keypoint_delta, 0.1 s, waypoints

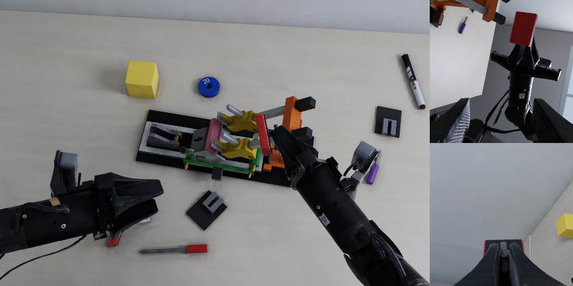R 104 662 304, -53 1 85, 19 98 10, 9. L -95 645 201, 91 28 31, 23 -96 18, 55. Camera 951, 0 91 41, 100 0 0

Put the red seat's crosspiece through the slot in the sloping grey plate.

R476496477492494492483477490 L501498502499497504497505502
